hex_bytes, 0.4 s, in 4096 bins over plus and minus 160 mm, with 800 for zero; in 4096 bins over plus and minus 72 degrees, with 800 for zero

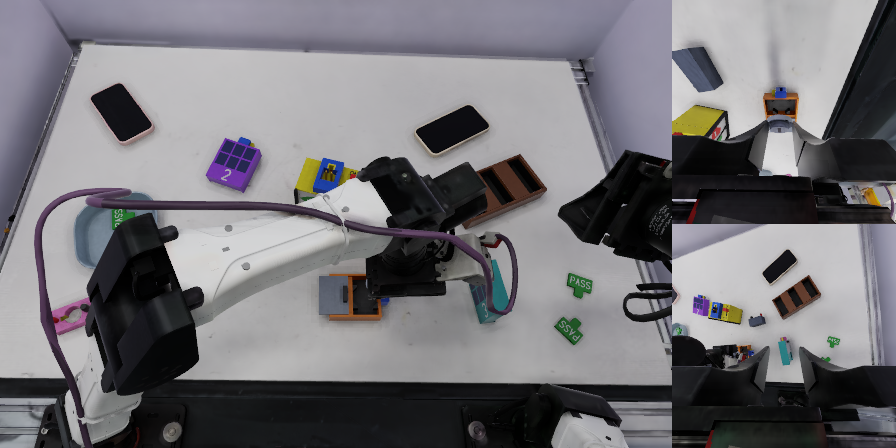R 317 442 236, -9 62 78, 97 23 -8, 49. L 89 603 203, 21 98 -2, 0 -2 -100, 39. Camera 698, 3 90 44, 100 -3 0

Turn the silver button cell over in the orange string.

83E84379A7C17F179F7D47C685392F7E57E7814FFF
